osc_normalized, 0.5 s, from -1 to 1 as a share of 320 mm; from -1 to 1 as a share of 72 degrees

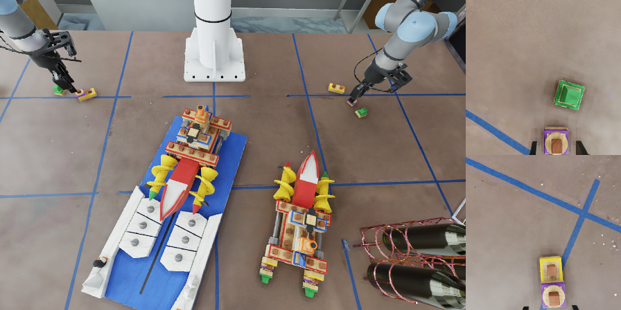R 195 -533 66, 0 0 -100, 91 41 0, 50. L 240 582 34, 0 0 -100, 54 -84 0, 49. Camera 795 8 705, -42 7 -91, 6 100 5

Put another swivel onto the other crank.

[-0.065, -0.229, -0.023, 0.002, -0.001, -0.339, -0.14, -0.001, 0.001, -0.012, 0.000, 0.000, 0.000, -0.13]
